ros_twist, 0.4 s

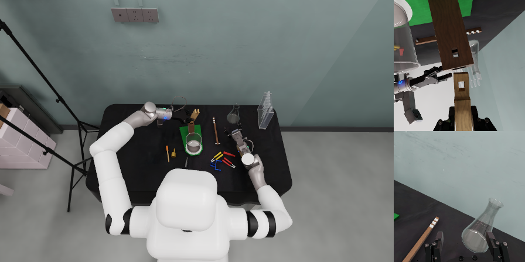R 605 -229 110, 94 31 -12, 33 -89 32, 70. L 600 12 201, 24 -85 -48, 97 17 19, 24. Camera -128 -15 1243, 52 0 -85, 2 -100 2

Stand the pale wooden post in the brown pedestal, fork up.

right_twist: {linear: {x: 0.000, y: 0.000, z: 0.000}, angular: {x: 0.00, y: 0.00, z: 0.00}}
right_gripper: {position: 0.070}
left_twist: {linear: {x: 0.001, y: 0.002, z: -0.014}, angular: {x: -0.02, y: -0.01, z: 0.00}}
left_gripper: {position: 0.019}
